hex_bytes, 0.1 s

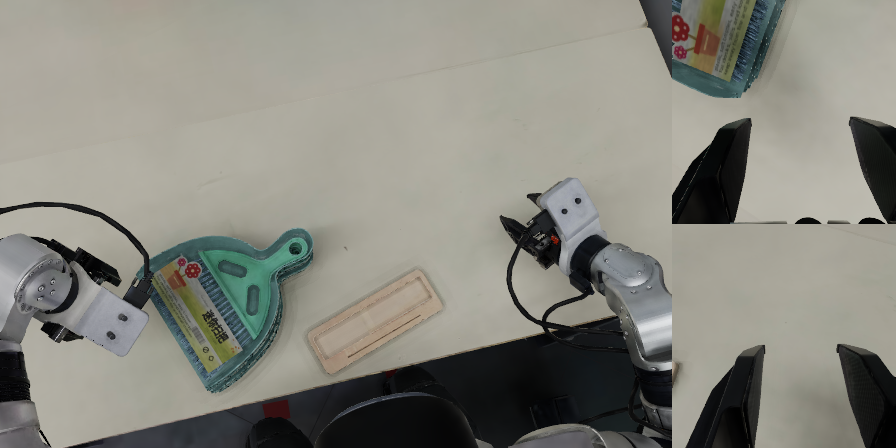R 228 837 252, -51 58 64, 79 1 61, 42. L -263 778 124, 7 100 -3, -52 1 -86, 57. Camera 937, 0 96 27, 100 0 0

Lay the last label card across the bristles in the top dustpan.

done
